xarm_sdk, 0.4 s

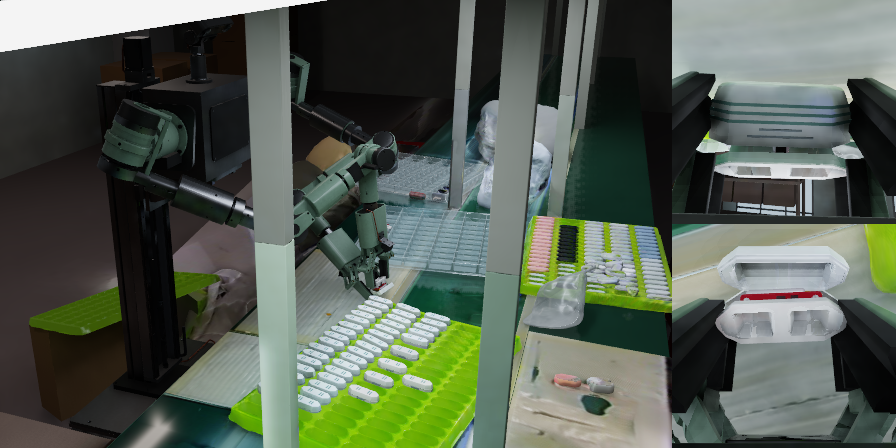R 436 21 46, 13 -2 -99, -26 -97 -1, 54. L 433 22 12, 76 -20 -62, 25 97 0, 62. Camera 938 -1677 846, -32 88 -34, 94 34 0
right.set_servo_cartesian([435.5, 21.4, 46.2, -179.2, -7.3, -15.2])
right.set_gripper_position(611)
left.set_servo_cartesian([432.6, 21.5, 12.2, 179.8, 51.7, 165.1])
left.set_gripper_position(701)

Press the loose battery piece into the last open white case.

right.set_servo_cartesian([433.7, 21.5, 59.5, -178.9, -2.9, -15.7])
right.set_gripper_position(563)
left.set_servo_cartesian([432.2, 23.0, 9.9, 179.5, 51.2, 164.7])
left.set_gripper_position(661)
